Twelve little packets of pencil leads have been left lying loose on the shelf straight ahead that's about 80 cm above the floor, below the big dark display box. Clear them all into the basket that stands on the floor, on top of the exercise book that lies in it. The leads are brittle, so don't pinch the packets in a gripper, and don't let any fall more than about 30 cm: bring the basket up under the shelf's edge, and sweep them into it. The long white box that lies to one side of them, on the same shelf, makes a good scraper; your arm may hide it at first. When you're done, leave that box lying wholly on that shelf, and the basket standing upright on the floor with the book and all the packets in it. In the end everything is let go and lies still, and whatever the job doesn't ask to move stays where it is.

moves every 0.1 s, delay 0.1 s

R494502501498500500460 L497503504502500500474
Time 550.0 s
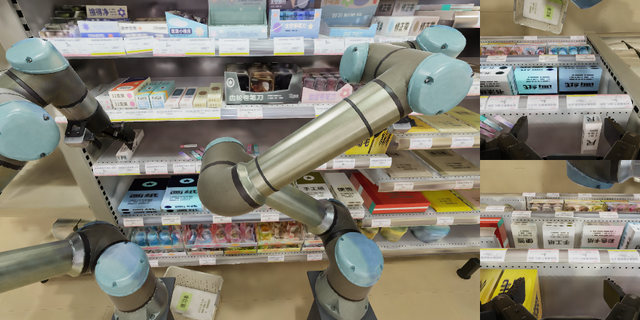C534 R589584403500587549400501498087 L404588398498588547400499498087

R489504502495500500460 L494506508504500500474
R485506504494500500460 L491509511506499500475
R486506504494500501471 L491509511506499500490
R485506504494500501486 L491509511506499500500
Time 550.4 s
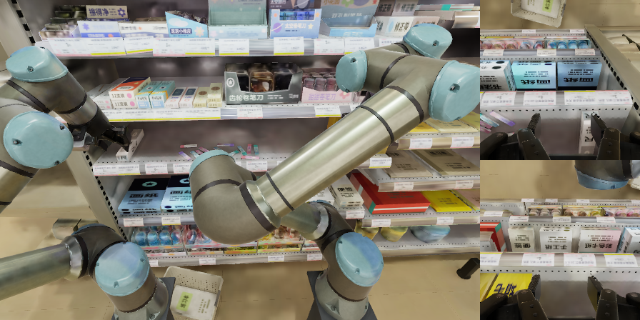C534 R585585404500590544400501498051 L402590401498586551400499497061

R485505503493500501500 L491509510506500501500
R488504503494500500500 L493507508505500500500
R488505502495500500500 L493507509505500500500
R487505501497501500500 L493507510505499500500
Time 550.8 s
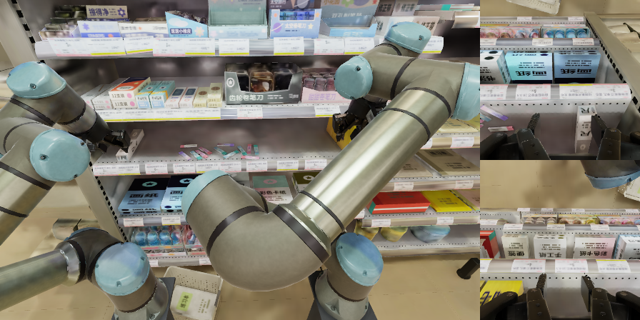C534 R580587405500593536400500498042 L399593405497581558400499496061

R485506501497501500500 L492510511506499501500
R485505501497500500500 L491509511506499501500
R485505502496500500500 L490509511506500500500
R485505501496500500500 L491509511505500500500
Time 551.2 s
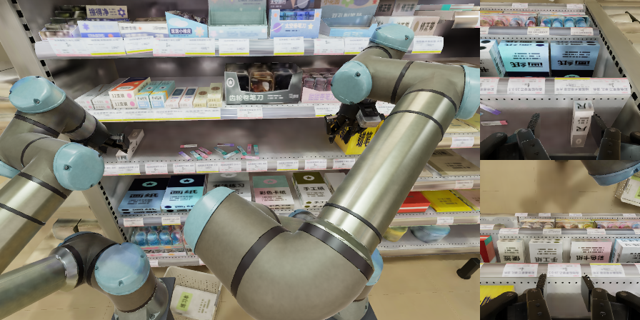C534 R575589405500594533400500498042 L396596409496577563400499495061

R486505501497500500500 L492509510505500500500
R486505500 L493509510505499500500
R485505500499500501500 L492509511506499500500
R484505499 L492509511506499500500
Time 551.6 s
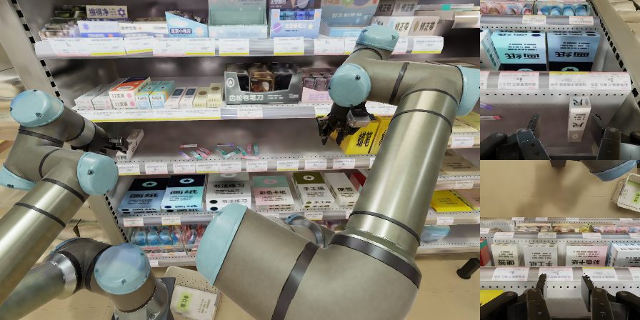C534 R569591405500595530400500498042 L393599412496572569400499495061

R484505499 L491509511506500501500
R485505499499500500500 L492509511505500501500
R485505499 L492510511505500501500
R486505499 L493509510505499500500
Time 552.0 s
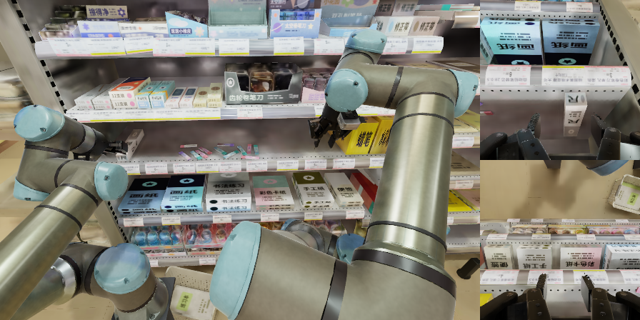C534 R563593405499596529400500498042 L390603417495566575400499494061

R490504500 L494507507504499500500
R491503500 L495506506503500500500
R491503500 L495506506503500500500
R490503499499500500500 L494506507503500500500
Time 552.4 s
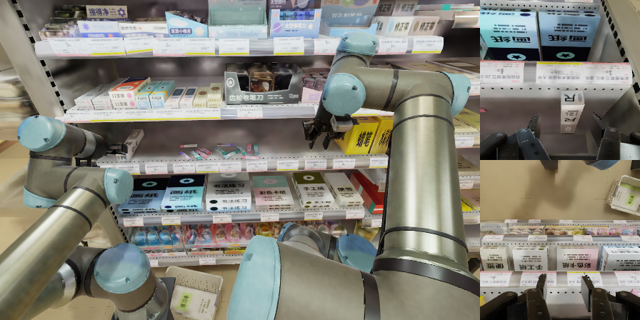C534 R559594404499596529400500498042 L388605419495563578400499494061

R492503499 L495505506503499500500
R492503499 L496505506503500500500
R493502500 L497505505
R493502500 L496505505502500500500
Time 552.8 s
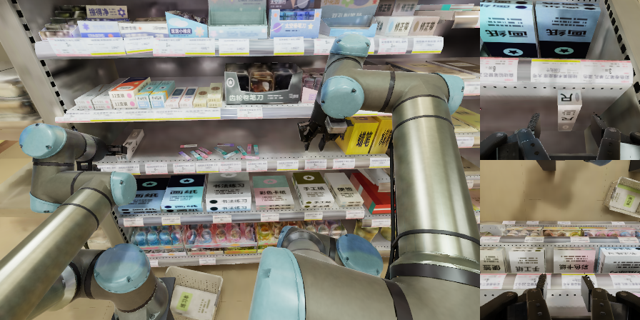C534 R556595404499596528400500498042 L386606421494560580400500493061

R495502500 L496504504
R495502500 L497504504502500500500
R496502500 L498503503
R496502500 L498503503502500500500
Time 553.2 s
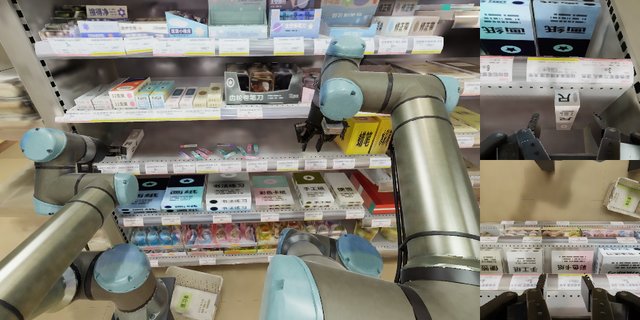C534 R554595404499596528400500498042 L385608423494558581400500493061

R496502500 L498503503
R496501500 L498503503502500500500
R497501500 L498503502
R497501500 L498503502
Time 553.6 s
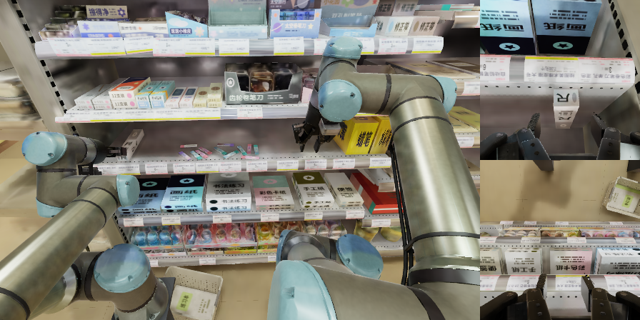C534 R553596404499596528400500498042 L384608424494556583400500493061

R497501500 L498502502
R497501500 L499502502501499500500
R498501500 L499502501
R498501501 L499502502
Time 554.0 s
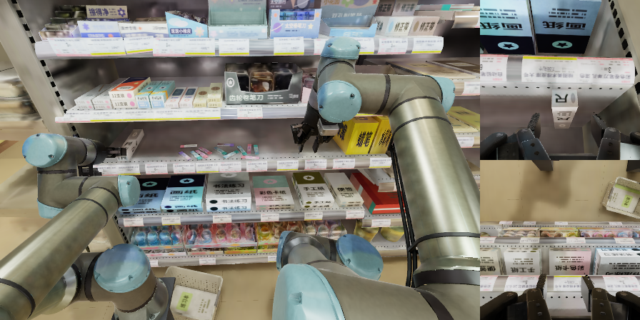C534 R552596404499596528400500498042 L384609425494555583400500493061

R498501501 L498501502501500500500
R497502500 L498502502
R497502500 L498502501
R497501500 L499503502501500501500
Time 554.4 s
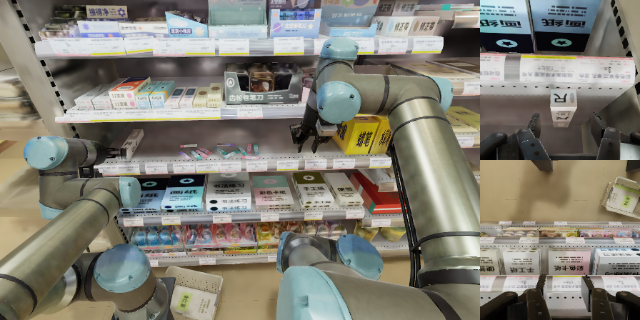C534 R551596404499596528400500498042 L383609425494554584400500492061

R498501500 L499502502
L499502501
hold
hold
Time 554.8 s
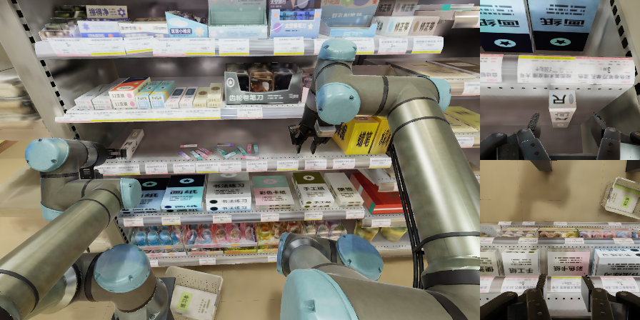C534 R550597403499596528400500498042 L383610426493553584400500492061

hold
R499502502
R496508506500501500500
R491518512500503500500
R484528516500504500500
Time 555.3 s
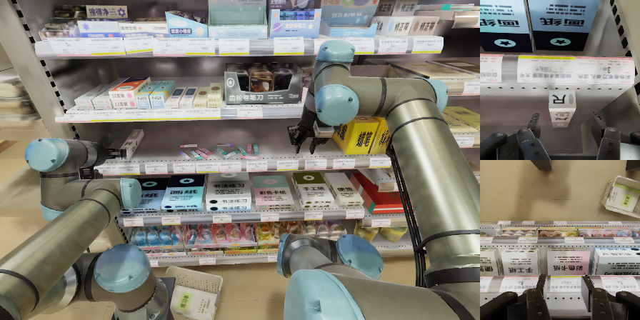C534 R549598405499596528400500499042 L383610426493553584400500492061

R477538518500504500500
R469545517501505500500
R462552514502506500500
R456557508503506501500
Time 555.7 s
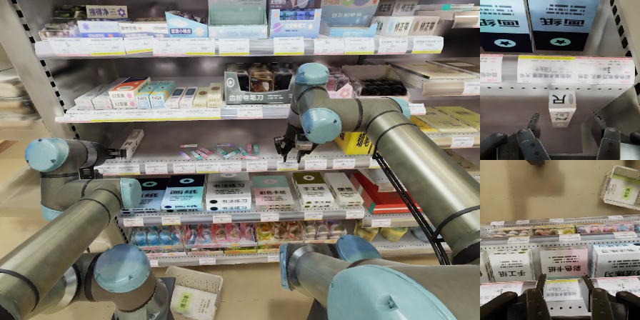C534 R540613411501596529400500505042 L383610426493553584400500492061

R452561500503506502500
R450562490504506502500
R450561481504506502500
R454558473505506503500
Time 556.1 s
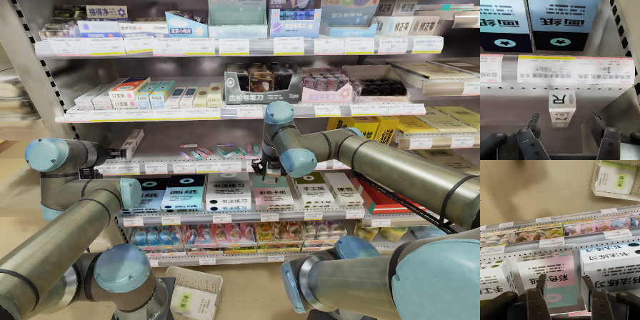C534 R522635411502594533401497512042 L383610426493553584400500492061

R460554468505506504500
R467547465505505505500
R474540465504504504500
R482532469503503504500
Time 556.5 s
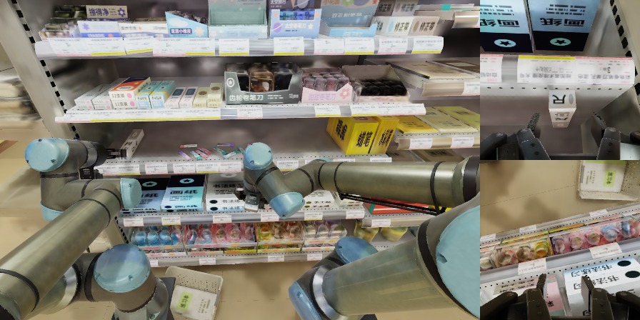C534 R508654399499592539402491519042 L383610426493553584400500492061

R488523476502503503500
R494514485501502502500
R497506493
R500502498
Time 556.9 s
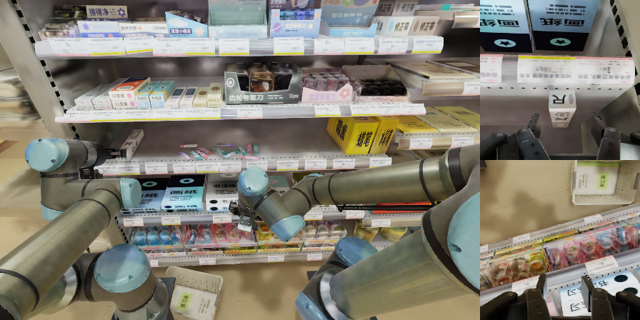C534 R504662391498591542403487522042 L383610426493553584400500492061

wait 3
R499500501
R495502503
R489505506
R482509509
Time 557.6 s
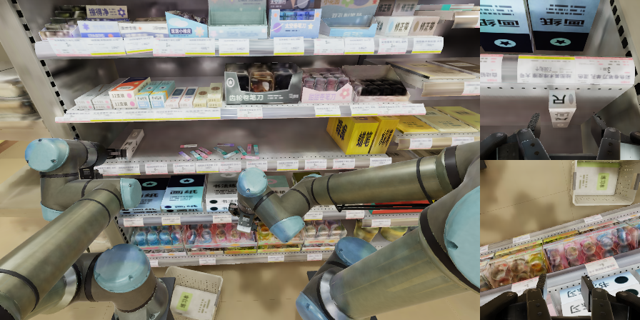C534 R503663391498591542403488522042 L383610426493553584400500492061

R477513511
R472518513
R467524513
R463531513
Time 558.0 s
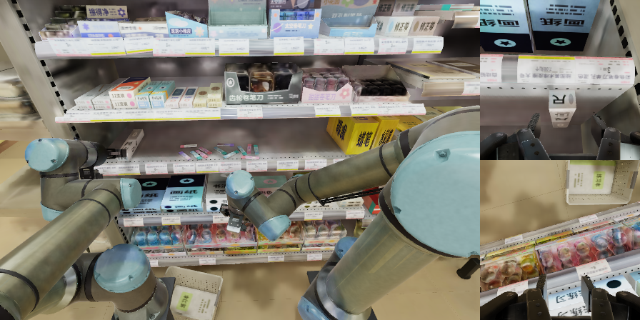C534 R494668395498591542403487522042 L383610426493553584400500492061

R460538512
R459545510
R458553506
R459561502
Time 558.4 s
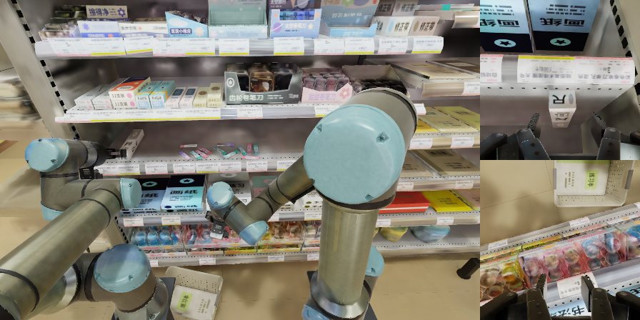C534 R480683399498591542403487522042 L383610426493553584400500492061

R461568498
R465574493
R470579488
R476583483
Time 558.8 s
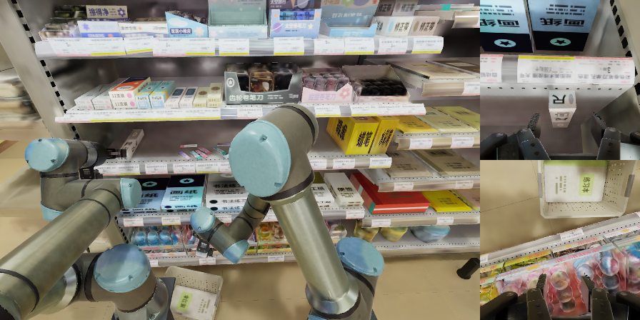C534 R466708398498591542403487522042 L383610426493553584400500492061

R483585479
R490585475
R497583473
R503579471
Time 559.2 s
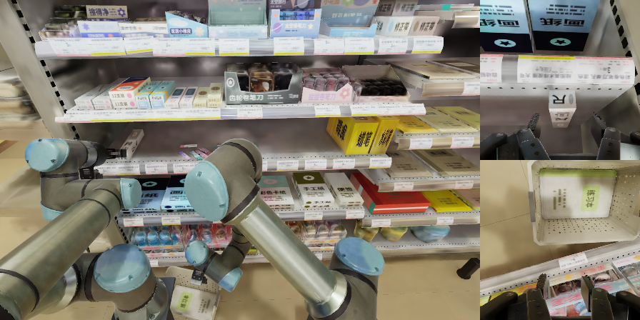C534 R460739390498591542403487522042 L383610426493553584400500492061

R508573471
R512567472
R515559474
R516550477
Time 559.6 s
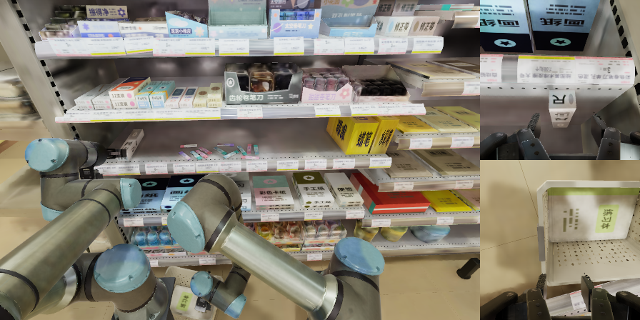C534 R463765380498591542403487522042 L383610426493553584400500492061

R515539481
R512529486
R508518492
R503508497
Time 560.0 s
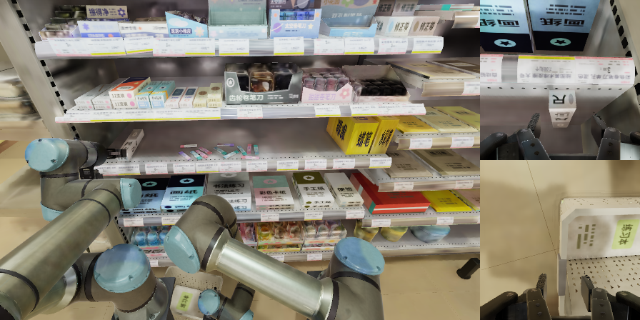C534 R469780373498591542403488522042 L383610426493553584400500492061

hold
hold
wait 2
R499505502 L500503506
R499509504 L500506511
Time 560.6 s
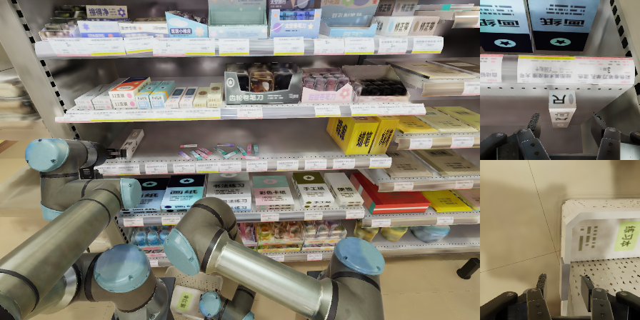C534 R468780373498591542403487522042 L383610426493553585400500492061

R499512506 L500508515
R498512506 L500508514
R498512506 L500508514
R498511506 L499507513
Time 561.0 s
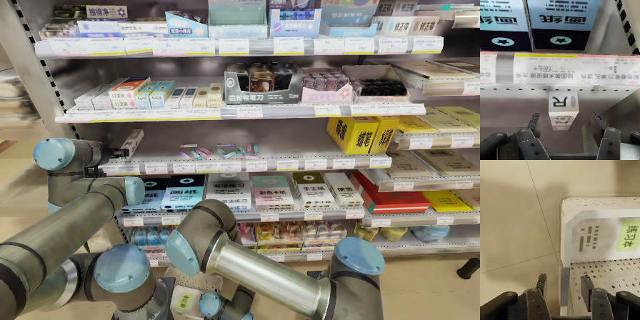C534 R468784375498591542403487522042 L383613431493553584400500492061

R499510506 L499507512
R499507504 L500505508
R500507503 L500503508
R500507503 L500503507
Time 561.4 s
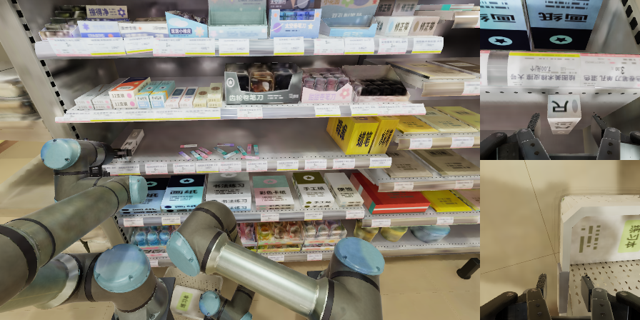C534 R467787377498591542403487522042 L382615435493553584400500492061

R499508504 L499505508
R499507503 L500504507
R500506503 L500504507
R500505502 L500503506
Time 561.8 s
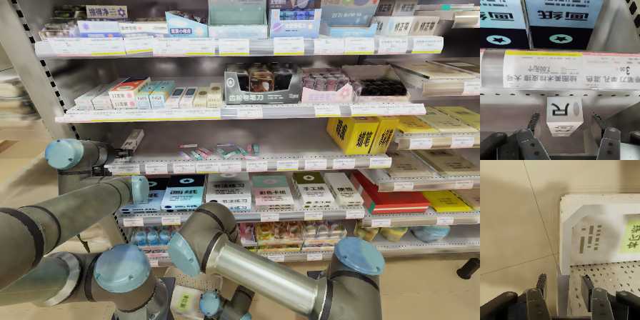C534 R467790378498591542403487522042 L382617437493553584400500492061

R500505502 L500502506
R500505502 L500502505
R501505502 L500501505
R500503502 L500501504
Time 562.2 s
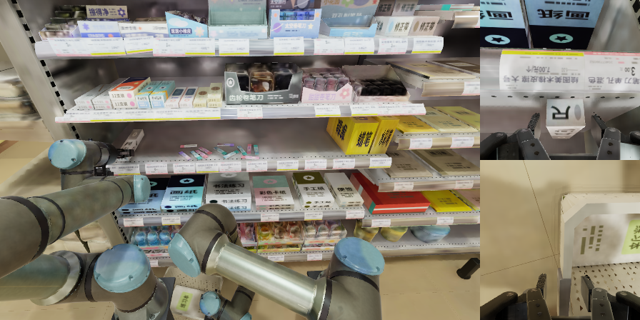C534 R467792379498591542403487522042 L382618439493553584400500492061

R499503502 L500501504
R499503502 L500501504
R500503501 L500501504
R501503501 L500500503
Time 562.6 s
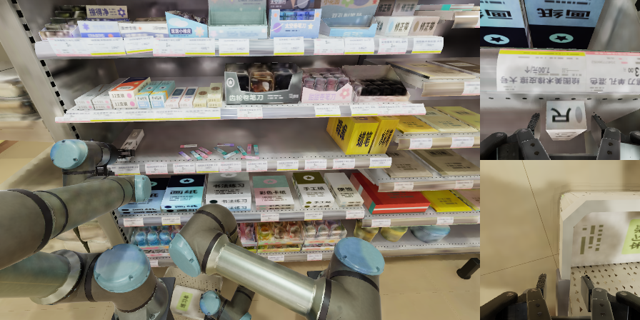C534 R467793379498591542403487522042 L382619440493553584400500492061

R500502501 L500500503
R500502501 L500500503
R500502501 L500500503
R500503501 L500500502
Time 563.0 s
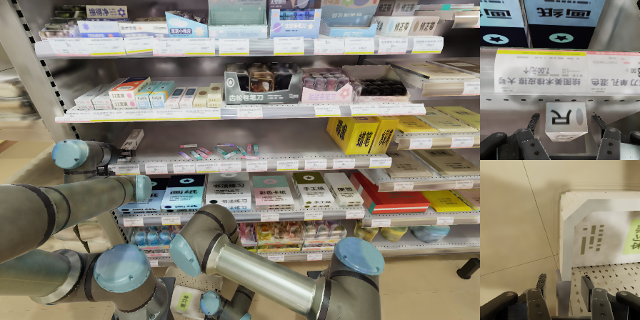C534 R467793380498591542403487522042 L382620441493553584400500492061

R500503501 L500500502
R500502501 L500500503
R500502501 L500500503
R499502501 L500500503
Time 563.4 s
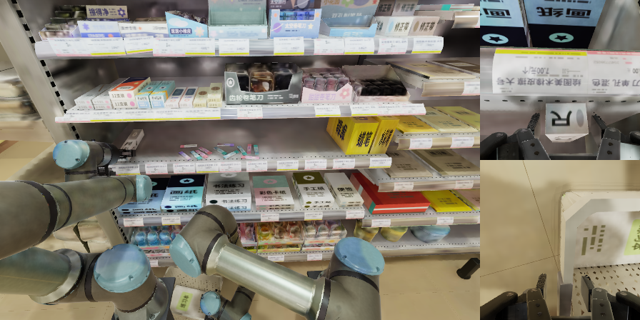C534 R467794380498591542403487522042 L382621442493553584400500492061

R500503501 L500500503
R500502501 L500500502
hold
hold
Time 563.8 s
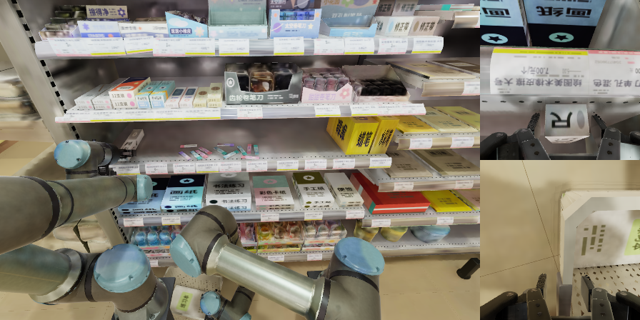C534 R467795380498591542403487522042 L382621443493553584400500492061

hold
R500500500500500500460 L500499500500500499460
R500500500500501500460 L500499500500500499460
R500500500500501500460 L500499500500500500460
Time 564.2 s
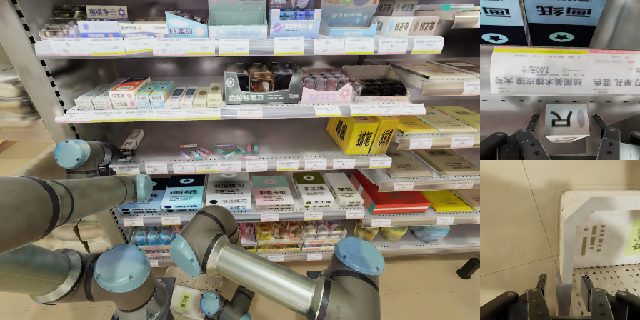C534 R467795380498591542403487522025 L382621443494553584400500492046

R500500500500501500475 L500500500500500500460
R500499500501500500490 L500500500500500500463
L500501500500500500463
L500500500500500500463
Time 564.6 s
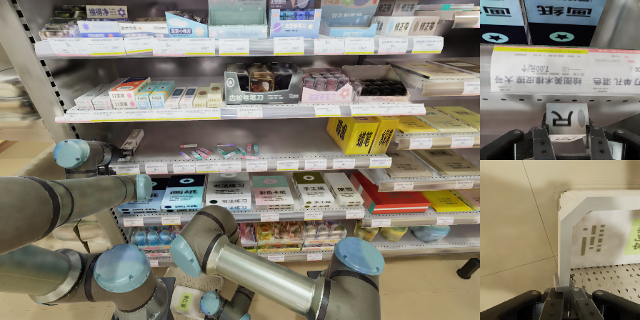C534 R467795380498591542403488523004 L382621443494553584400500492037

hold
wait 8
R500495502500496500497
R499489504500493500497
R499484505499490500497
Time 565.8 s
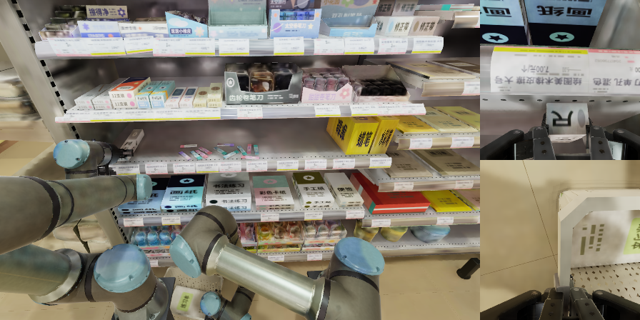C534 R467794381497590542403488520004 L382621443494553584400500492037

R497482506500490501497
R498487505500493501497
R498487505500493501497
R497486505500492500497
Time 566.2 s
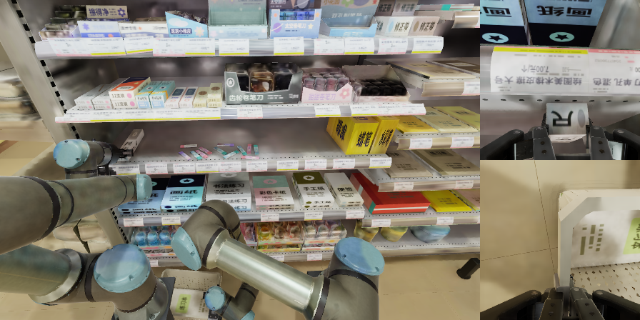C534 R467789382492591542401487510004 L382621443494553584400500492037

R498483506500490500497
R497484506500491500497
R498489504500495500497
R498495502
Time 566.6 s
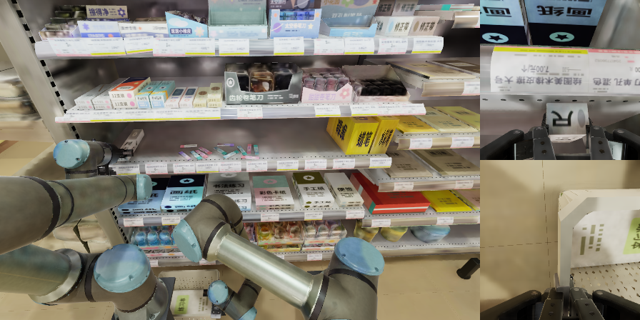C534 R467784384488591540401488499004 L382621443494553584400500492037

R498498501
R498499501
R498499501
R498499501
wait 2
R498496501
R493488504
R487475509
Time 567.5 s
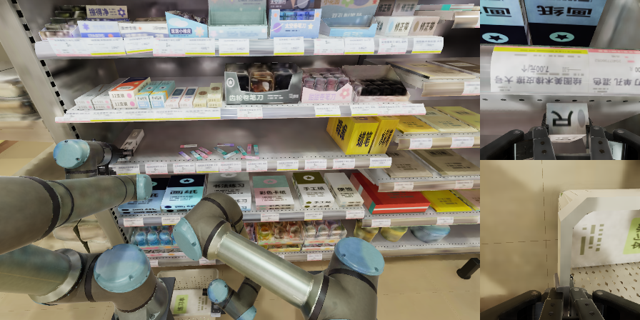C534 R466783384488591540401488498004 L382621443494553584400500492037

R482461513
R479447515
R478436516
R478426516
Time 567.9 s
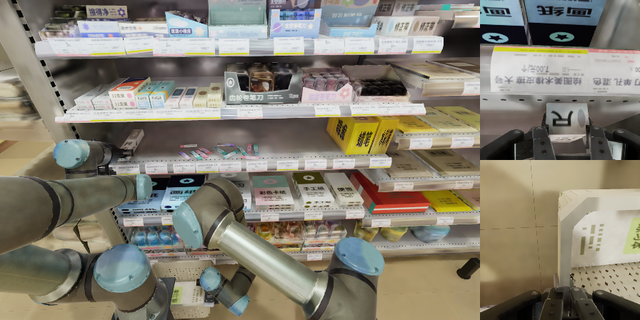C534 R460768389488591540401487499004 L382621443494553584400500492037

R482419514
R487413510
R495410507
R502409503
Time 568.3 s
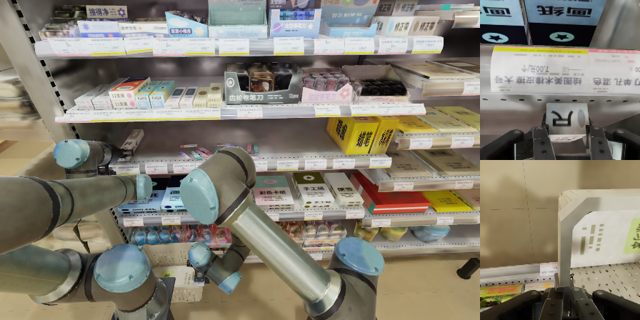C534 R453737394488591540401488499004 L382621443494553584400500492037

R509411498
R515415493
R521421490
R525430488
